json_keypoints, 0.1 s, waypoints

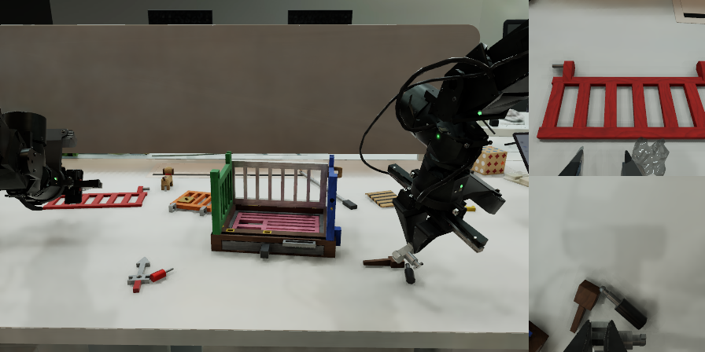R 336 -198 50, 31 7 -95, -85 -42 -31, 12. L 548 381 47, 86 6 -50, 6 -100 -1, 25. Camera -228 17 343, 95 0 -32, 0 -100 0
{"right": {"points": [299.0, -205.9, 164.3, 349.2, -191.0, 55.2, 322.2, -204.3, 45.5]}, "left": {"points": [444.3, 374.6, 106.6, 549.4, 358.8, 46.4, 546.6, 404.0, 46.8]}}

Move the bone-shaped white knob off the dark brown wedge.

{"right": {"points": [281.9, -207.5, 176.1, 315.7, -198.9, 60.9, 303.9, -214.7, 58.0]}, "left": {"points": [444.1, 373.6, 105.9, 549.4, 358.7, 45.7, 546.5, 404.3, 46.7]}}
